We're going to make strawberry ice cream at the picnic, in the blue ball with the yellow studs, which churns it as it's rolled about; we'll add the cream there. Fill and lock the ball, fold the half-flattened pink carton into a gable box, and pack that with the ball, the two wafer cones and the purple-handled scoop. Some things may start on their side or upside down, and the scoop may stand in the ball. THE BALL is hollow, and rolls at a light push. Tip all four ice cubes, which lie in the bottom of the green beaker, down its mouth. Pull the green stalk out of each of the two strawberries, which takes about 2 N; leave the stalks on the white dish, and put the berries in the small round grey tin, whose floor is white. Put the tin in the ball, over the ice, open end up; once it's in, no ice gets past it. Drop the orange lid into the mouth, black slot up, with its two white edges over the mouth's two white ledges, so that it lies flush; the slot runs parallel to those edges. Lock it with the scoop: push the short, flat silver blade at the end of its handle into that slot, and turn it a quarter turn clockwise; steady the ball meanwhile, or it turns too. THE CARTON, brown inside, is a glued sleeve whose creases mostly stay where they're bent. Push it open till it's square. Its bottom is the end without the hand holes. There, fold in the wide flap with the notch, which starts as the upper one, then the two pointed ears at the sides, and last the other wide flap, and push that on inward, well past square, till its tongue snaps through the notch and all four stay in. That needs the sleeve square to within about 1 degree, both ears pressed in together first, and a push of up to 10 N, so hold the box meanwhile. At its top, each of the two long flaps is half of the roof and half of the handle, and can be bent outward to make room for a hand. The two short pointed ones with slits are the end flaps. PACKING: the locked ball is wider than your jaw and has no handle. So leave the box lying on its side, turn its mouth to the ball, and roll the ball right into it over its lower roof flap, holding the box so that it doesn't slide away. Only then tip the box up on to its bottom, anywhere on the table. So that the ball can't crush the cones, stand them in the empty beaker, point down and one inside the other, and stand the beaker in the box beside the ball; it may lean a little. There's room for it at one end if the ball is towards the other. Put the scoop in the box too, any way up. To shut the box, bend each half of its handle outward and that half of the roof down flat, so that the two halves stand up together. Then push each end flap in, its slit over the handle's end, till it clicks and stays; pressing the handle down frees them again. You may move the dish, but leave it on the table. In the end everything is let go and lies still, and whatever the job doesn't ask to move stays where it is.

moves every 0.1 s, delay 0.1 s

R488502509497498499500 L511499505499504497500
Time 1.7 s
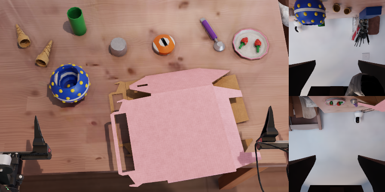C567 R580676313500505600400496500088 L430676308498505600400493499088

R475503517494495498500 L522498510498509494500
R472498521496496497500 L525494512499510492500
R473492522498497498500 L525490513501510492494
R472494523498496498500 L527490513501510491494
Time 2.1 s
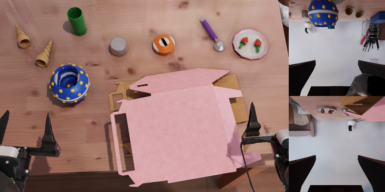C567 R571680318494514599400499494088 L437678310508510599400499508088

R472495522497496499500 L527490513501511491500
R471496522496496499494 L527490513500511491500
R470497523495496499494 L528490513500511491500
R470500522495495498500 L528491512500511491500
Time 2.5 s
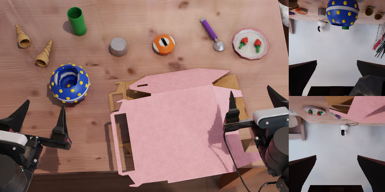C567 R558680327487523596401503486084 L448677316524511597403510523083

R470501522495495498500 L528491512500511491493
R469501522495495498500 L529491512500511491493
R470501521494495499500 L528492512500511491495
R470503521493495498495 L528492512500511491500
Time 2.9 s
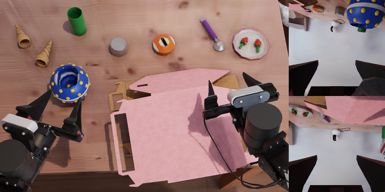C567 R548681334482530594402505480082 L457676320536511593408520534077

R469505521492494498495 L529492512500512491500
R468506520492494497500 L528492512500512491500
R468506519492494497500 L528493511499512491494
R467507520492494497500 L528493511499512491494
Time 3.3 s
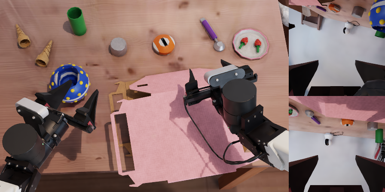C567 R535682343477540589404506472078 L468674326552508585417531547075

R469507519492494498500 L528494511499511492500
R469508519492494498500 L528494511499511492495
R468508519492494497500 L528495511498512491500
R468508518491493497500 L527496511498512491500
